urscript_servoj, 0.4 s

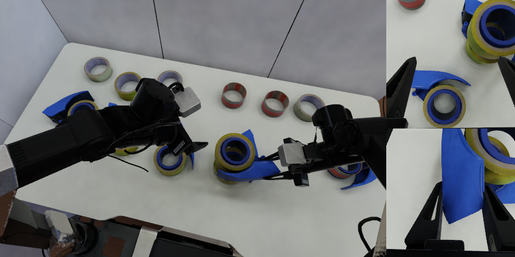R joints 14 112 -92 70 48 -96, 264 -135 134, -20 71 -68, 95 31 3, 38. L joints -41 96 -81 26 -4 4, 302 60 198, 49 -55 -68, -73 -69 3, 91. Camera 77 8 690, 41 10 -91, 23 -97 0
servoj([0.2495, 1.9605, -1.5978, 1.2219, 0.8323, -1.6705]) # right
rq_move(155) # right
servoj([-0.7127, 1.6768, -1.4061, 0.4540, -0.0700, 0.0641]) # left
rq_move(17) # left

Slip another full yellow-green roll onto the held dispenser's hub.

servoj([-0.0074, 1.9455, -1.5251, 1.3321, 0.8530, -1.8916]) # right
rq_move(255) # right
servoj([-0.6375, 1.7706, -1.5428, 0.5050, -0.3369, 0.3203]) # left
rq_move(15) # left
